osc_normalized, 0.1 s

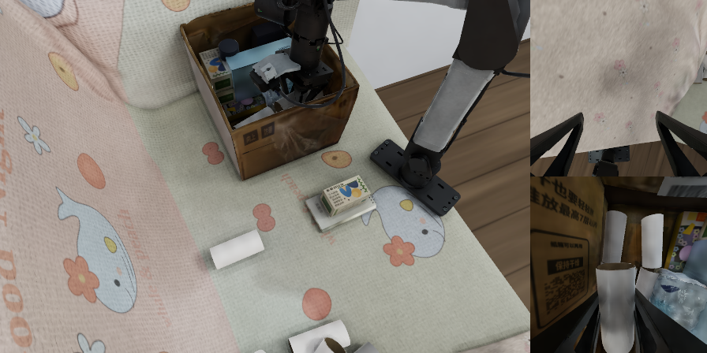R 125 -569 127, 24 12 -96, -16 -97 -17, 40. L 272 249 304, 47 -1 -88, -2 -100 0, 98. Camera 474 -280 671, -31 -33 -89, -74 67 1

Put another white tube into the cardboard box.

[0.002, -0.001, -0.069, 0.000, -0.006, 0.000, 0.20, 0.000, 0.000, 0.000, 0.000, 0.000, 0.000, -1.00]
